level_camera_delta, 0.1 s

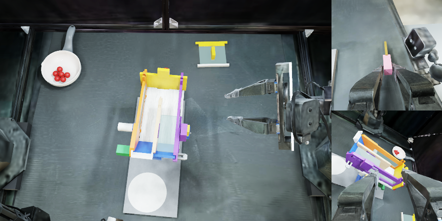R 118 550 208, -93 34 10, -9 -50 86, 35. L -65 840 -71, 85 50 -17, -20 0 -98, 12. Camera 868, -1 94 35, 100 1 0

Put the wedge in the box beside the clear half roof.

R473490512530495509495 L498489513502498498488
